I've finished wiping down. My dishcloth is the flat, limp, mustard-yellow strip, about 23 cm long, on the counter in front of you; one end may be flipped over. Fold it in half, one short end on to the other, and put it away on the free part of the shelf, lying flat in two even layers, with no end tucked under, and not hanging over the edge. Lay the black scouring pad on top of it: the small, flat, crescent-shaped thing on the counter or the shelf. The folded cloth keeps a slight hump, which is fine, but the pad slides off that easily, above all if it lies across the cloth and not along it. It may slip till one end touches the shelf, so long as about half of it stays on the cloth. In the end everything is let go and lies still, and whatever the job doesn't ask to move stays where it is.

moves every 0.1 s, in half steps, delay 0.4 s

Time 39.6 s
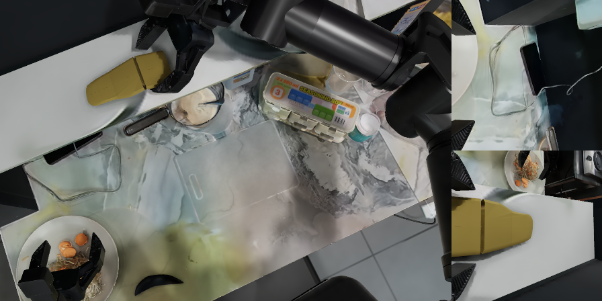C576 R459671333435571473462500593092e572628305 L409727261485558580599502517103e476681147

R493502496506500489500
R487504494509500480500
R475498487515498467500
R472500491519500456500
R466496487520498458500
R471494492519500462500
R484498499513502473500
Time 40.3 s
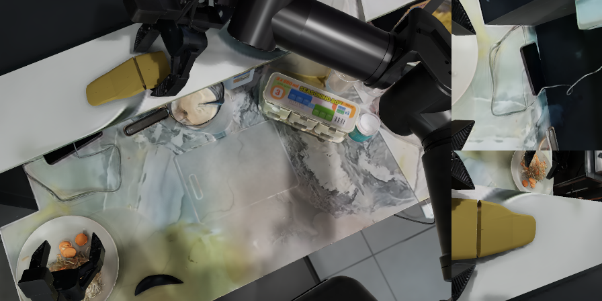C576 R458673332443579476462501593093e566625304 L409727261485558580599502517103e476681147

R485494499510500482500
R496498505505502491500
R497496503
R502496507
R502496507
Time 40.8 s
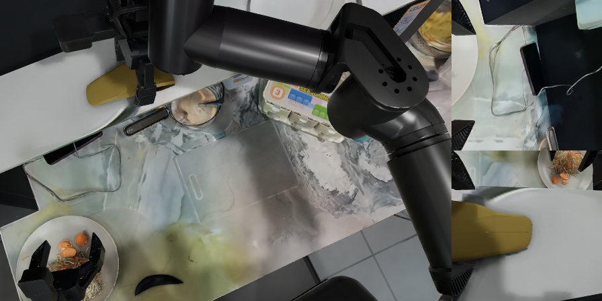C576 R452673329471595487461501592093e544612298 L409727261485558580599502517103e476681147

R501496504
hold
hold
hold
hold
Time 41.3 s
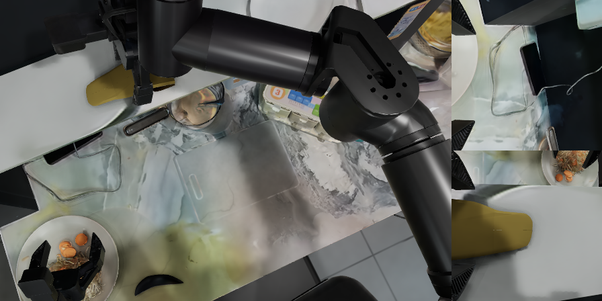C576 R451673329473596488462500592093e541611297 L409727261485558580599502517103e476681147

R499500502500500500494
R499498504500500500494
R497498501500500500488
R498500499500498500488
R498502499500498500488
R500502500500500500488
R501500498500500500488
R499500497500500500488
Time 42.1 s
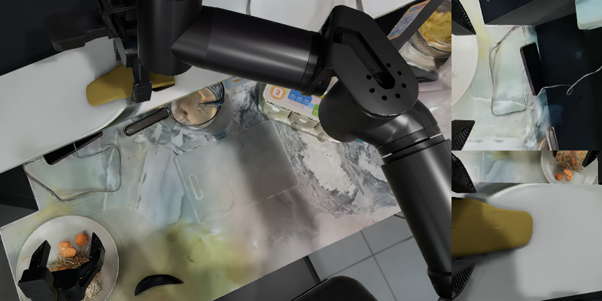C576 R451673330473596489463500593087e540610296 L409727261485558580599502517103e476681147

R500500500500500500488
R500500500500500500488
R500500500500500500488
R500500500500500500494
R500500500500500500494
